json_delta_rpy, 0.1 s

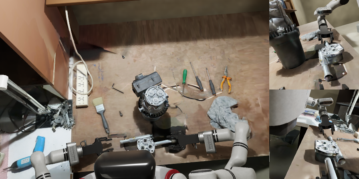R 180 -208 43, 0 94 -35, 97 9 23, 42. L 191 93 37, 18 -92 -35, -95 -7 -29, 41. Camera 63 -39 1130, 35 -1 -94, -8 -100 -2

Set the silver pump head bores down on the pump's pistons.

{"right": {"position": {"x": 0.0, "y": -4.1, "z": -0.3}, "rotation": {"roll": -0.4, "pitch": -0.5, "yaw": 0.4}, "grip": 0.64}, "left": {"position": {"x": 1.0, "y": -6.7, "z": -0.7}, "rotation": {"roll": -0.5, "pitch": 0.0, "yaw": 0.0}, "grip": 0.63}}
